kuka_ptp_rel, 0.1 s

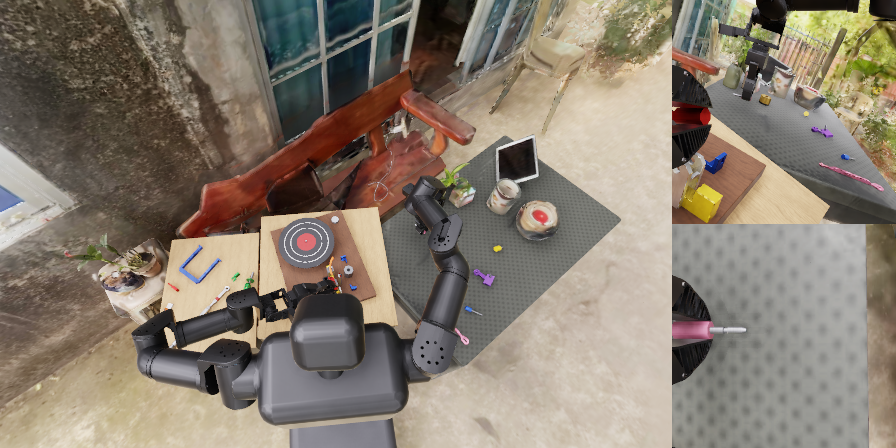R joints -92 -32 114 -46 -48 66 55, 540 -415 44, -8 -5 -100, 52 -85 0, 14. L joints -48 69 -88 -134 -17 -2 3, 295 -20 142, 30 -92 -24, -47 7 -88, 14. Camera -93 -20 1300, 49 -3 -87, -9 -100 -2

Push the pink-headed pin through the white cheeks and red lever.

R: GRIP(0.0)
L: PTP_REL {A1 2.44, A2 -1.14, A3 -1.03, A4 0.68, A5 -1.69, A6 0.30, A7 4.60}
L: GRIP(0.0)
